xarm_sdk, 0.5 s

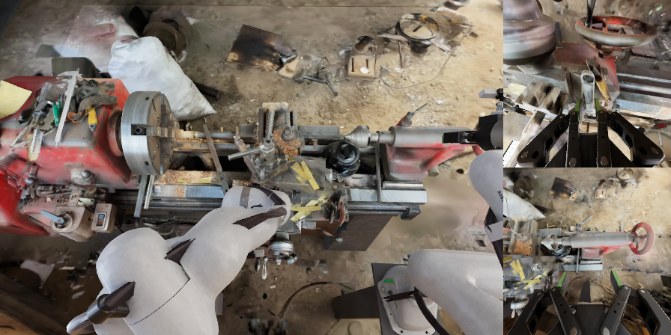R 353 -436 404, 51 -1 -86, 1 -100 2, 88. L 223 149 76, 50 -10 -86, -10 98 -17, 31. Camera -117 126 1129, 45 3 -89, 3 -100 -2
right.set_servo_cartesian([352.5, -435.9, 404.4, 178.9, -30.4, 1.0])
right.set_gripper_position(850)
left.set_servo_cartesian([223.4, 149.2, 75.6, -168.7, 28.5, -168.7])
left.set_gripper_position(304)

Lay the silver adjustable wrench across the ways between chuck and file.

left.set_servo_cartesian([221.6, 149.7, 68.0, -169.7, 28.3, -170.3])
left.set_gripper_position(300)
